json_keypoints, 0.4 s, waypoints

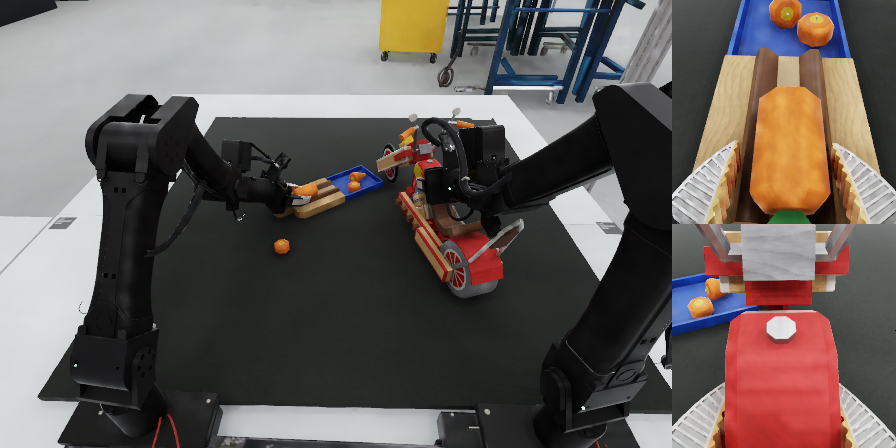R 440 -171 141, 85 24 -47, 28 -96 2, 43. L 523 126 38, 54 -71 -46, -79 -61 1, 46. Camera -195 -3 566, 75 4 -66, 4 -100 -1
{"right": {"points": [338.2, -198.8, 197.2, 431.6, -140.6, 140.1, 448.8, -200.7, 141.3]}, "left": {"points": [458.3, 210.9, 93.1, 496.4, 105.8, 38.4, 548.9, 146.1, 37.6]}}

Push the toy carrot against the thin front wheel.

{"right": {"points": [334.7, -198.8, 179.1, 428.1, -163.3, 112.0, 433.6, -182.5, 112.4]}, "left": {"points": [461.0, 208.9, 96.1, 499.5, 103.2, 42.7, 552.1, 143.1, 42.6]}}
